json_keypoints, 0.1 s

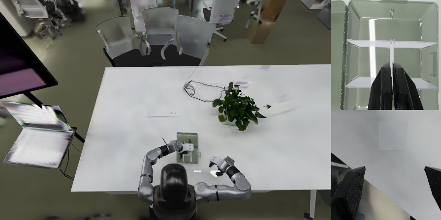R 161 -306 93, -1 0 -100, 76 -65 -1, 66. L 287 -109 64, -4 -52 -85, -100 6 1, 1. Camera -89 29 1192, 55 1 -83, 0 -100 -2
{"right": {"points": [162.6, -306.5, 212.5, 128.3, -278.1, 93.1, 193.5, -334.3, 92.0]}, "left": {"points": [291.2, -47.0, 166.0, 276.5, -108.7, 63.6, 297.3, -109.8, 63.5]}}

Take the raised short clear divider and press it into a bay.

{"right": {"points": [162.4, -306.5, 212.5, 128.0, -277.8, 93.0, 193.7, -334.6, 92.0]}, "left": {"points": [289.6, -47.4, 159.6, 275.9, -109.6, 57.4, 295.8, -110.7, 57.4]}}
